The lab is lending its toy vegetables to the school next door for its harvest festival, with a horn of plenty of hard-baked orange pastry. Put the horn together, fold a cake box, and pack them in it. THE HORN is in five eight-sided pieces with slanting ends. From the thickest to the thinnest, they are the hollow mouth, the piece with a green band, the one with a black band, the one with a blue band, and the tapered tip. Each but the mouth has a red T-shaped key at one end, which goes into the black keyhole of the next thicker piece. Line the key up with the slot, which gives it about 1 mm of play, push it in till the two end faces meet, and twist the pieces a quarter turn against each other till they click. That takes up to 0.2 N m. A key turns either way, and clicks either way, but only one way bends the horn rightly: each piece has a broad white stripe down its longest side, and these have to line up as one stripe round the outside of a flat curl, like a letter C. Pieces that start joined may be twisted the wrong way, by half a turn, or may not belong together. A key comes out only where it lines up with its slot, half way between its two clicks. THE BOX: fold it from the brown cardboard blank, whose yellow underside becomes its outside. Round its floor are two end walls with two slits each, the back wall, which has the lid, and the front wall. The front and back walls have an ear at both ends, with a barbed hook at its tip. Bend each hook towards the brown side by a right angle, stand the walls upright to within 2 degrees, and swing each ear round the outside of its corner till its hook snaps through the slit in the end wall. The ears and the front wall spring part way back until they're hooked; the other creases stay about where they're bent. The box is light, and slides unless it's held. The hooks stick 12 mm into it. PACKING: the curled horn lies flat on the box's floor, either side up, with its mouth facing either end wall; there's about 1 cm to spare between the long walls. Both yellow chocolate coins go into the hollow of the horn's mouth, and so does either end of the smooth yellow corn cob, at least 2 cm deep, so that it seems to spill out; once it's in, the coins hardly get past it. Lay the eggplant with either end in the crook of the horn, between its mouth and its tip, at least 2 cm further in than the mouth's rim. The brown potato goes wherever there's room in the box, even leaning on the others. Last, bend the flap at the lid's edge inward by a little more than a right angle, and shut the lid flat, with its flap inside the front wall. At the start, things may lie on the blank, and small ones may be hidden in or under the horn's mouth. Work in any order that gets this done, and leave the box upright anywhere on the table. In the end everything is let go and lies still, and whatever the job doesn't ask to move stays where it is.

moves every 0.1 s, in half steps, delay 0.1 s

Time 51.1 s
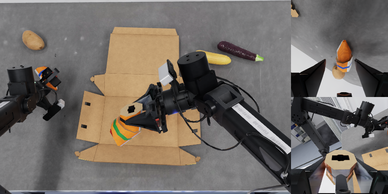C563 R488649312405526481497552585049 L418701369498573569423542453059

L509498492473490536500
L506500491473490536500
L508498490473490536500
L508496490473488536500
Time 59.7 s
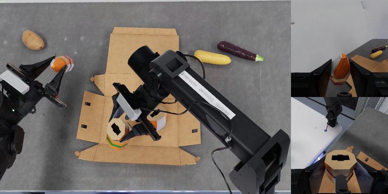C563 R480662306437565456441498581049 L447642348560495580578523442034

L525464440493526465490
L524466436491528465490
L525468432489530467490
L525474432488530470490
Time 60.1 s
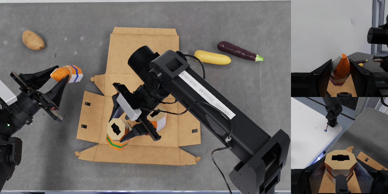C563 R480662306437565456441498581049 L452637337571486568570503428034

L525478430486532472490
L522482428485532475490
L522486424483532477490
L521490422482534481490
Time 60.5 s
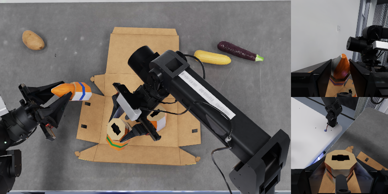C563 R480662306437565456441498581049 L458635323581480554553486416034

L523496422478534484490
L524500426479532488490
L515500450486520491490
L522502467489516494490
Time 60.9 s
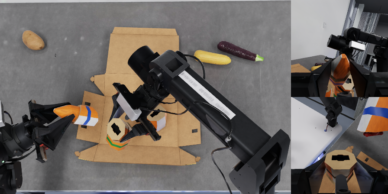C563 R480662306437565456441498581049 L462636312588479542536473411034

L529502472489514496490
L528504476489512496490
L523506491493504497490
L519506502
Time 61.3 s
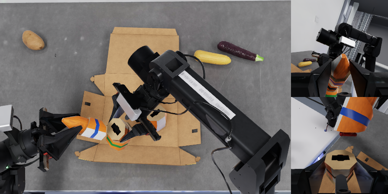C563 R480662306437565456441498581049 L468638306592481533525466410034

L516504507
L511502506
L511502506502498498490
L511504506
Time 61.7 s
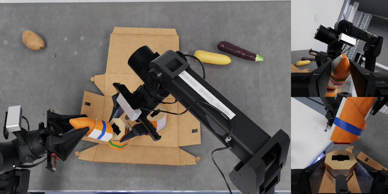C563 R480662306437565456441498581049 L470639306592481533525465410034

L511502506
L507498505
L503496504
L500494502
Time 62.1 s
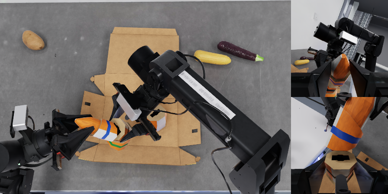C563 R480662306437565456441498581049 L472641307592481533525464410034

L498494502
L498494502
L498494500
L498494500
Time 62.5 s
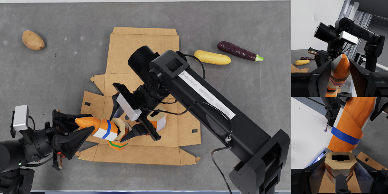C563 R480662306437565456441498581049 L472641307592480534525464410034

L500496500
hold
hold
hold
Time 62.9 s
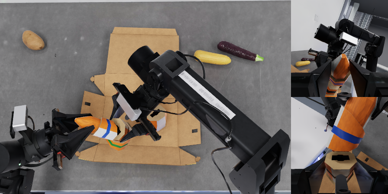C563 R480662306437565456441498581049 L472640307592480534526465410034

hold
L504502501501500504490
L509506502503502505490
L511508506505502507490
L507506505503500505490
hold
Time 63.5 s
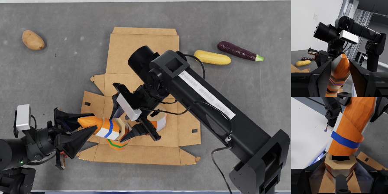C563 R480662306437565456441498581049 L474641308593482533526468409034

hold
hold
hold
hold
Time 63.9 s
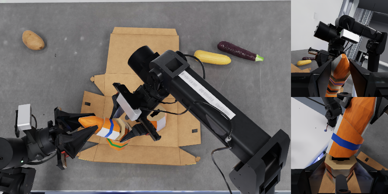C563 R480662306437565456441498581049 L474641308593483533527468409034

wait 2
L504504501
L507508503
L507512507
L505514507
L505514507
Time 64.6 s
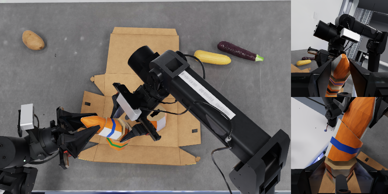C563 R480662306437565456441498581049 L475643309593483533527468409034

L507512507
L505508505
L502504502
hold
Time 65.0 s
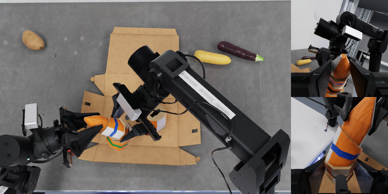C563 R480662306438565456441498581049 L476644309593483533526468409034

hold
hold
hold
hold
hold
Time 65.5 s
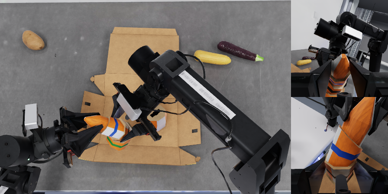C563 R480662306438565456441498581049 L476644309593483533527469409034

R500500500502504502490 L496504501495488495490
R498500500505508505490 L494506501487476488490
R498496502507510507490 L492504502483468485490
R497494507509510506490 L490502502480466484490
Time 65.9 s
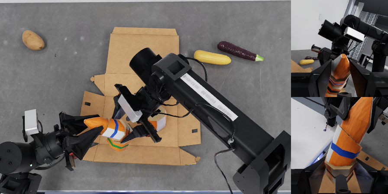C563 R480662306435564459444496583049 L476645309587480545535462414034

R497496507509512506490 L489506504478466484490
R497498507511512506490 L491508504476466484490
R497496507511514506490 L490506502478466484490
R495496507509514506490 L488506502478466482490
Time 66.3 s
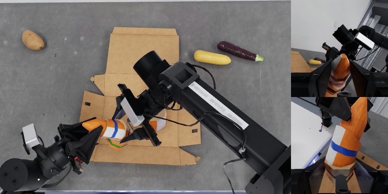C563 R480662306431564466449491586049 L474646309575479562546450427034

R495496505509512506490 L488506502480466482490
R495494505509512506490 L488504500480466484490
R497494505509512506490 L487502498480464484490
R497492505509512506490 L488502500480464484490
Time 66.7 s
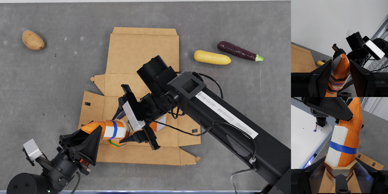C563 R480663307427563474456485589049 L472648309556481581555436447034

R495492507509514506490 L488502500480464482490
R495492507509514506490 L487502498480464482490
R496492509511514506490 L489502498480464482490
R495492507511514506490 L489502498482464481490
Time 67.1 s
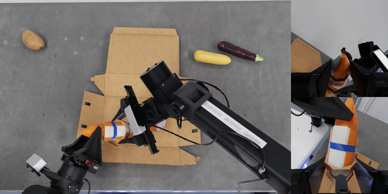C563 R480663307424562481462481591049 L471649308539486591557426465034

R497492507509514506490 L491502498482464481490
R497494507509514506490 L491502496480464484490
R496494503505510505490 L491500498487478488490
R498496502503506504490 L494502499495490495490
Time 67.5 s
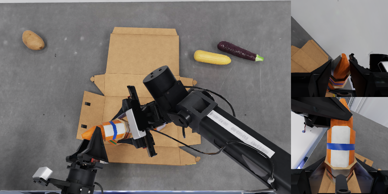C563 R480662308420560490470475592049 L470649307516495599554417487034

hold
hold
R500496500
R502496500
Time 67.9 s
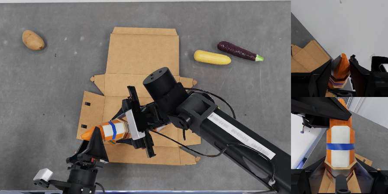C563 R479662308420559490470475592049 L470649307516495599554417487034

R502496502
hold
hold
hold
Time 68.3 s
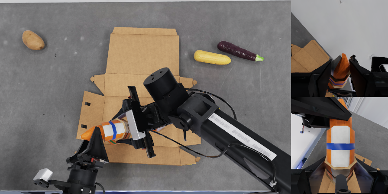C563 R480662308420559491471474592049 L470649307516495599554417487034

R498498500506500501490 L498500502496498499490
R496498503511502504490 L498502502489496498490
R497498505513504504490 L498504502487496496490
R497498505513502505490 L498504500487496495490
R497498507515502505490 L498504500487496495490
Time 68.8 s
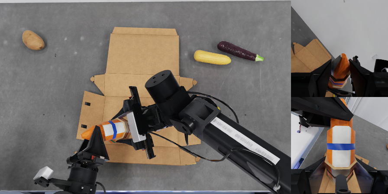C563 R480662308419558496474470592049 L470649307514500599553415493034

R495496507517502505490 L496504501487496495490
R495498507517502505490 L496506501485496495490
R497498507519502504490 L496506501484496493490
R497498507520502506490 L498506500482496493490
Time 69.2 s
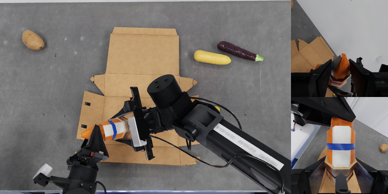C563 R479661309417555502477462589049 L470649307512508599550414501034

R498498509522504506490 L498506500482496493490
R496496509524504507490 L496506501480494492490
R496496509526504507490 L496508501478494490490
R496494511532506508490 L496508501471492487490
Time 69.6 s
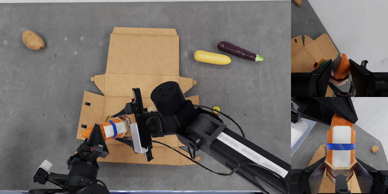C563 R479661310415551511481450585049 L470650307510519598547413513034

R494494511537506511490 L496508501467492486490
R494490511539506513490 L494508499462490485490
R494490511542508514490 L494508499460490484490
R496488511544508514490 L496506499458490484490
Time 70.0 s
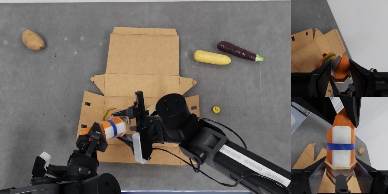C563 R479659311412539527491430571049 L470652306507542590538415537034

R496486511545508513490 L496506499460490485490
R496484511544510514490 L497506496460490485490
R496484511544510514490 L497506496460488485490
R498482509544510514490 L497504496460488484490
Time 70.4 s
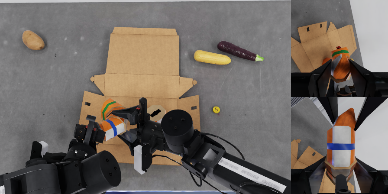C563 R479657313411522540502414551049 L469653306506564577528425560034

R498484509544508514490 L497504496460490484490
R497484507544508514490 L499506496460490485490
R499484506545510513490 L499506496460490485490
R501484504545510513490 L499506494458490486490
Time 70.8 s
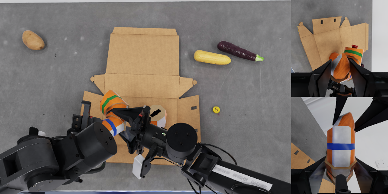C563 R479655314412503548512405527049 L469654305508580559517441579034

R500482502545510513490 L499504494458490486490
R502482502544510514490 L501504494460490485490
R502484500545512513490 L500504492460492485490
R504484499545512513490 L502504491458492484490
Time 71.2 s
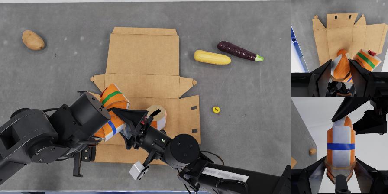C563 R479652315416481551523403502049 L469654304513592538506461592034

R505484497545512513490 L502504491458492484490
R504490497530508506490 L504502491473496489490
R501496496515504501490 L505500493489498494490
R499500496506502499490 L503500493
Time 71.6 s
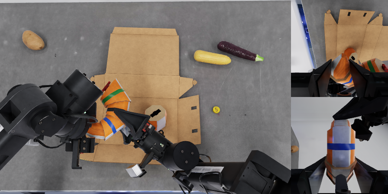C563 R480650315420467550528406483049 L470655303518596523501477597034

L503500493
L503502495
L503502495
L503502495
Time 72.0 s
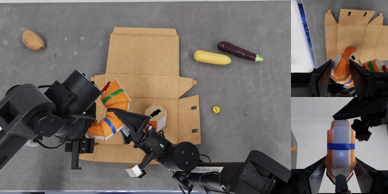C563 R480650314420467550528406482049 L470654303518596522500477597034

L504500497
L502500498
hold
L502500498498500500520
L502500500498502500520
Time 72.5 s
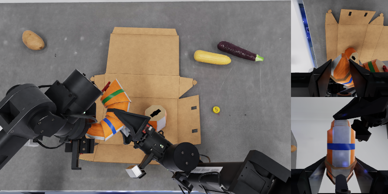C563 R480650314420466550528406481049 L470655303517596522500478598036

L502500500500502500517
R503494504
R505492503
R502492502 L496502501
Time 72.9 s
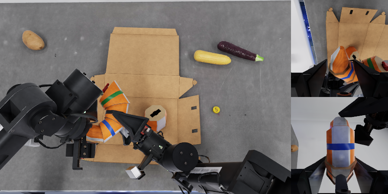C563 R479652314419468550526405481049 L470654302519596521500479598053

R502494502
R502494502
R502494502
R502496502 L486474491
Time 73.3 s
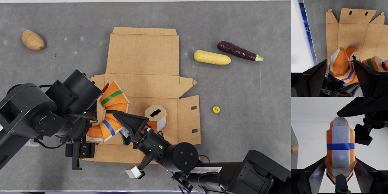C563 R479651314419468550526405481049 L470655303518596521501478598053

R502496502 L472448481502504502500
L469448480
L453472477507508505535
L438490474510514508535
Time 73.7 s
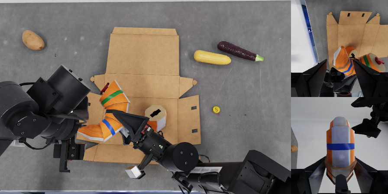C563 R479651314420467550527405481049 L465647299519595523504476597065

L443494479512514508522
R507492503493504507490 L443504479512516508505
R514484507487506515490 L439516480514518509500
R518480511482508520490 L431518479516520509500
